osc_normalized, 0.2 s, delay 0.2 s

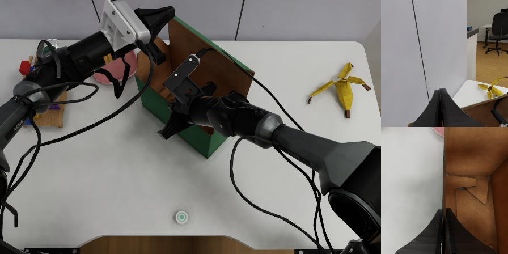R 344 34 148, 42 48 -77, 75 -66 0, 2. L 452 38 338, 59 -81 -3, -81 -59 -1, 0. Camera -5 2 856, 39 -1 -92, 0 -100 1

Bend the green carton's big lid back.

[0.000, 0.000, 0.000, 0.000, 0.000, 0.000, 1.00, 0.022, -0.014, -0.126, 0.018, 0.021, 0.006, 1.00]
